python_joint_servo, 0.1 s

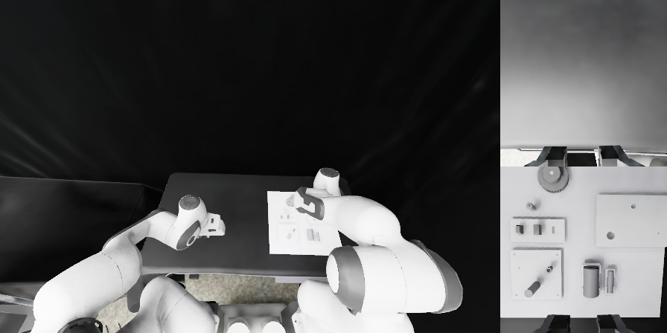R joints -20 -13 15 -152 2 134 39, 389 -290 205, -10 -2 -99, -3 -100 2, 18. L joints -34 -42 38 -172 33 131 18, 290 230 201, 0 0 -100, 0 -100 0, 21. Camera -77 38 1089, 66 -2 -75, -2 -100 1
right.servo_j([-0.351, -0.224, 0.257, -2.656, 0.040, 2.341, 0.687])
right.gripper.move(0.018)
left.servo_j([-0.590, -0.724, 0.659, -2.995, 0.568, 2.295, 0.322])
left.gripper.move(0.021)

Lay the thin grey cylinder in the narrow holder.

right.servo_j([-0.288, -0.379, 0.268, -2.686, 0.136, 2.320, 0.698])
right.gripper.move(0.017)
left.gripper.move(0.022)
